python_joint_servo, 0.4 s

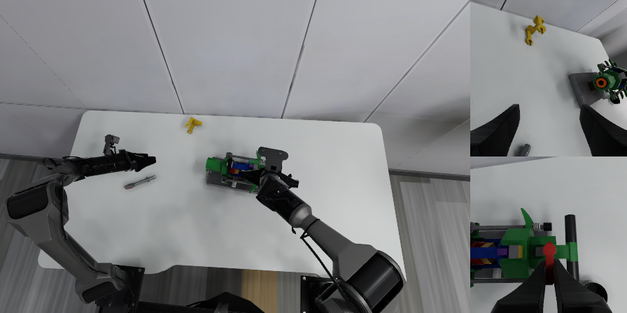R joints 42 94 -61 -33 45 69, 336 -130 153, 50 -5 -87, -13 -99 -2, 8. L joints 26 121 -60 -74 67 93, 393 278 89, 39 -79 -48, -41 -61 68, 70. Camera 58 -45 958, 38 3 -92, 5 -100 -1
right.servo_j([0.725, 1.636, -1.068, -0.583, 0.783, 1.202])
right.gripper.move(0.008)
left.servo_j([0.458, 2.117, -1.055, -1.295, 1.169, 1.615])
left.gripper.move(0.070)

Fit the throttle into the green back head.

right.servo_j([0.723, 1.646, -1.067, -0.580, 0.787, 1.202])
right.gripper.move(0.000)
